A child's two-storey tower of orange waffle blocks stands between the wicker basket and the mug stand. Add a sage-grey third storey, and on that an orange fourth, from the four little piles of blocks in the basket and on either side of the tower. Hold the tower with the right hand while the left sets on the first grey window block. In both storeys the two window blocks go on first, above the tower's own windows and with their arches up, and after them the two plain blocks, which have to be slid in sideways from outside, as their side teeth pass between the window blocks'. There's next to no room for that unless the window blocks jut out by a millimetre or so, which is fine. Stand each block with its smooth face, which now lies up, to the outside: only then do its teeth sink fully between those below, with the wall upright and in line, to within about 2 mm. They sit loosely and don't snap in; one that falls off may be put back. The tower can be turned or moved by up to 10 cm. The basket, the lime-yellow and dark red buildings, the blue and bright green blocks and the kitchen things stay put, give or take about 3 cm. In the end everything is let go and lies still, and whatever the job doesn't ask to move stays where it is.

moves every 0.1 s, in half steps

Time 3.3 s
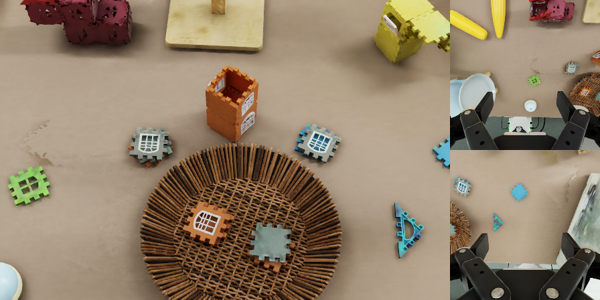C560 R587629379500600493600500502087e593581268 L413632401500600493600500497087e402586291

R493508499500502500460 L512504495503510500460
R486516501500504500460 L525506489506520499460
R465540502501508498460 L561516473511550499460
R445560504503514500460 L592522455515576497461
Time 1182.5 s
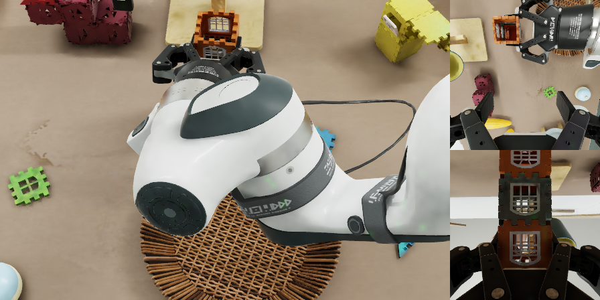C560 R493673400510541591401501511058e576590288 L469640390500600499489499401087e410585288

R498500499499500502505
hold
hold
hold
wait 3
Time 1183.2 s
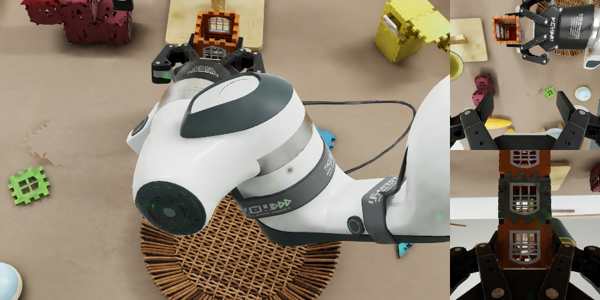C560 R493673399510541591401500511060e576590288 L469640390500600499489499401087e410585288

hold
R502500501500500500517
R502500501500500500517
R502500501500500500517
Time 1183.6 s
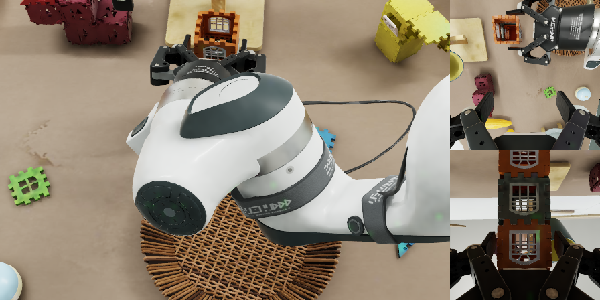C560 R493673399510541591401500511075e576590288 L469640390500600499489499401087e410585288

R502500501500500500505
hold
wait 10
R498498493500500500510
R497496485500500500510
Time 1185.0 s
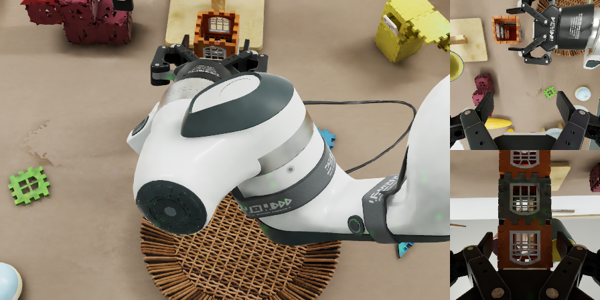C560 R493673399510541591401500511082e576590287 L469640390500600499489499401087e410585288

R495490459500500500510
R493484437
R489478413
R490472400
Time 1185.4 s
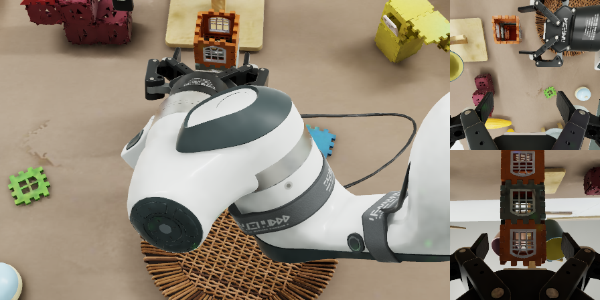C560 R492672392510543590401500511087e576588283 L469640390500600499489499401087e410585288

R495474415
R498474418
R500476425
R499480426
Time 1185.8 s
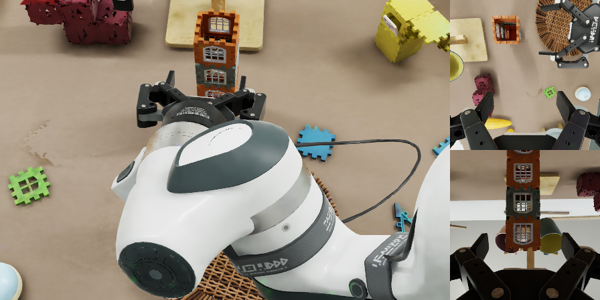C560 R491670381510543590401500510087e576585274 L469640390500600499489499401087e410585288

R499484445
R498484452
R499486457
R496488461
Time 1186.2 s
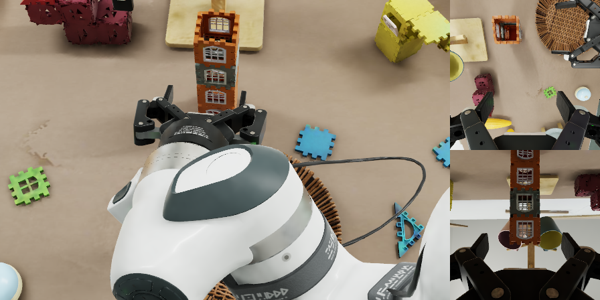C560 R491668375510542590401501511087e576583268 L469640390500600499489499401087e410585288

R495488462
R494490466
R494490469
R495492472
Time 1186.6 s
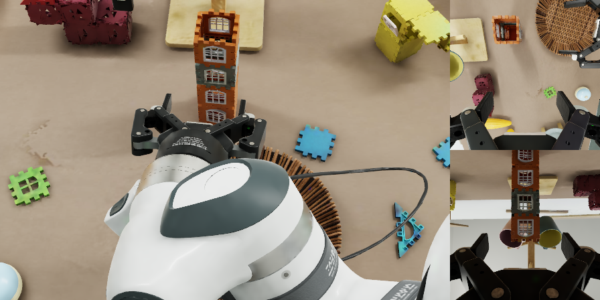C560 R490667371510542590401500511087e576582264 L469640390500600499489499401087e410585288

R495492472
R495492472
R494492476
R494494482
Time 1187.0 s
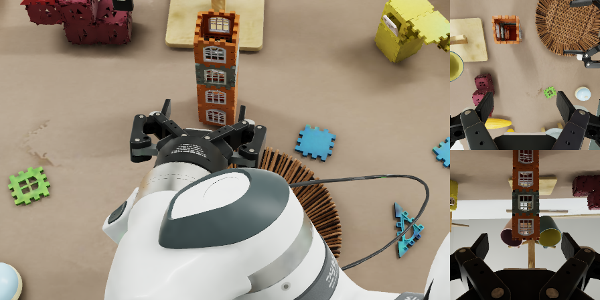C560 R490666369510542590401500511087e576582262 L469640390500600499489499401087e410585288

R493496486
R493498489
R493498489
R493498489
R495498491
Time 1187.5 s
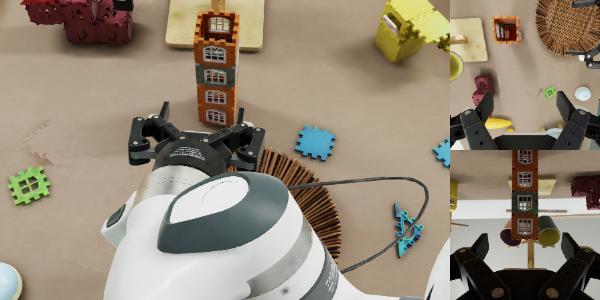C560 R490666368510542590401500511087e576582261 L469640390500600499489499401087e410585288

R497496495
R501496498
R503496500
R504498501
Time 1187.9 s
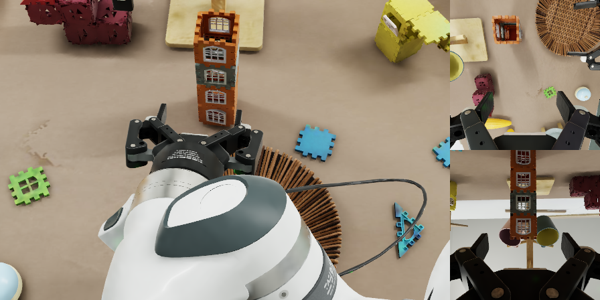C560 R489666367509542590401500510087e576582261 L469640390500600499489499401087e410585288

R504498501
hold
hold
hold
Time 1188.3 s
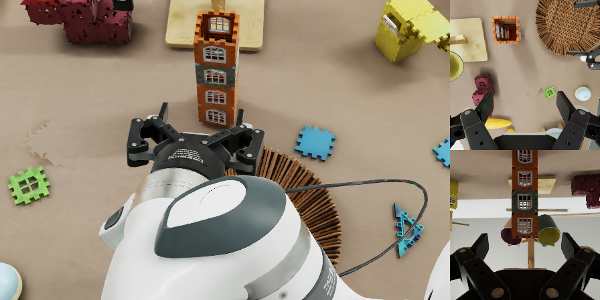C560 R490666367510541591401500511087e576582261 L469640390500600499489499401087e410585288

hold
hold
hold
hold
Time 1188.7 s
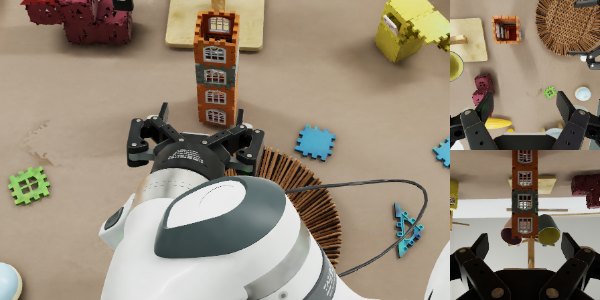C560 R490666367510541591401500511087e576582261 L469640390500600499489499401087e410585288

hold
hold
hold
hold
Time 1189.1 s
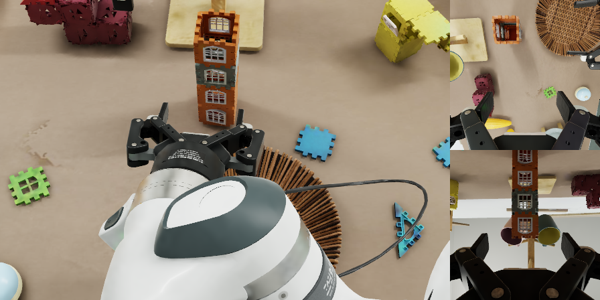C560 R490666367510541591401500511087e576582261 L469640390500600499489499401087e410585288

hold
hold
hold
hold
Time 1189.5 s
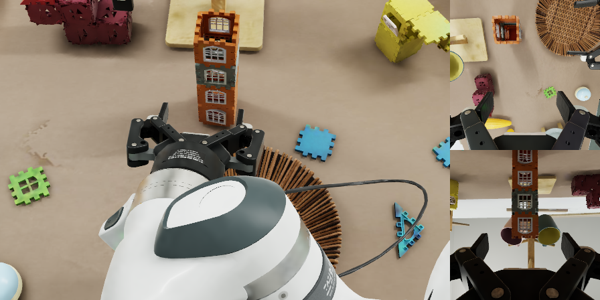C560 R490666367510541591401500511087e576582261 L469640390500600499489499401087e410585288

done
